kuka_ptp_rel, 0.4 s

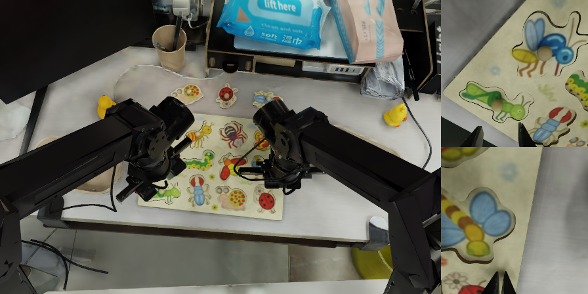R joints 31 106 69 -51 1 30, 283 -130 19, -1 0 -100, 4 -100 0, 0. L joints -36 102 72 -57 0 -81, 265 108 57, -1 -3 -100, 70 -71 1, 28. Camera -3 -2 850, 40 -1 -91, 3 -100 2

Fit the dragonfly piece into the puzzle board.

R: PTP_REL {A1 -0.17, A2 -1.67, A3 1.44, A4 -0.70, A5 -0.18, A6 -0.20}
L: PTP_REL {A1 0.10, A2 -0.62, A3 -0.61, A4 0.48, A5 0.22, A6 -43.67}
L: GRIP(24.7)
